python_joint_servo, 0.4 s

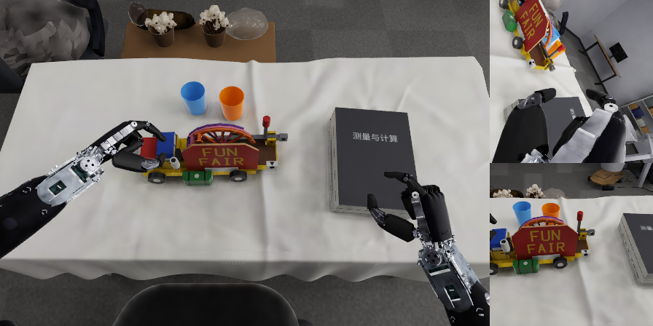R joints 13 -51 -2 -124 7 -3 -15, 323 -278 199, 78 59 -22, 51 -39 76, 43, tips 28 8 145, 17 73 142, 2 26 75, -14 30 76, -32 34 79. L joints -60 68 -59 -94 45 19 0, 423 140 174, 16 -86 -49, 99 12 11, 26, tips -16 25 140, -5 74 137, 6 33 70, 22 35 69, 39 39 69. Camera 112 -23 772, 42 0 -91, -1 -100 0
right.servo_j([0.227, -0.892, -0.041, -2.157, 0.116, -0.059, -0.260])
right.gripper.move(0.043)
right.move_thumb(0.028, 0.008, 0.145)
right.move_index(0.017, 0.073, 0.142)
right.move_middle(0.002, 0.026, 0.075)
right.move_ring(-0.014, 0.030, 0.076)
right.move_little(-0.032, 0.034, 0.079)
left.servo_j([-1.047, 1.182, -1.030, -1.643, 0.786, 0.330, 0.003])
left.gripper.move(0.026)
left.move_thumb(-0.016, 0.025, 0.140)
left.move_index(-0.005, 0.074, 0.137)
left.move_middle(0.006, 0.033, 0.070)
left.move_ring(0.022, 0.035, 0.069)
left.move_little(0.039, 0.039, 0.069)

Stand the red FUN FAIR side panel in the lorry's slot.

right.gripper.move(0.050)
right.move_thumb(0.028, 0.009, 0.145)
left.servo_j([-0.934, 1.270, -0.998, -1.698, 0.814, 0.188, 0.083])
left.gripper.move(0.036)
left.move_thumb(-0.016, 0.024, 0.140)
left.move_index(-0.005, 0.075, 0.137)
